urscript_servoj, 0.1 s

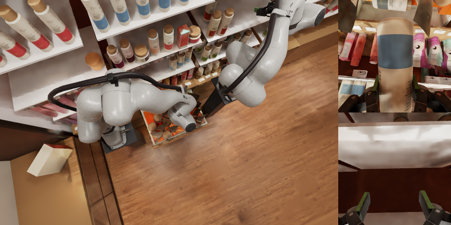R joints -55 -75 -17 -173 41 122 102, 246 -680 393, 85 0 -53, -1 100 -1, 91. L joints -103 30 -4 -125 59 123 22, -2 -25 20, 71 -4 -71, -6 99 -12, 57. Camera -318 148 1120, 23 -9 -97, -38 -92 -1
servoj([-0.9672, -1.3122, -0.2904, -3.0182, 0.7144, 2.1240, 1.7842]) # right
rq_move(0) # right
servoj([-1.7904, 0.5150, -0.0746, -2.1746, 1.0229, 2.1459, 0.3839]) # left
rq_move(94) # left

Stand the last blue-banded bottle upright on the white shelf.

servoj([-1.8317, 0.4009, -0.0354, -2.3363, 1.2347, 2.0898, 0.3971]) # left
rq_move(204) # left
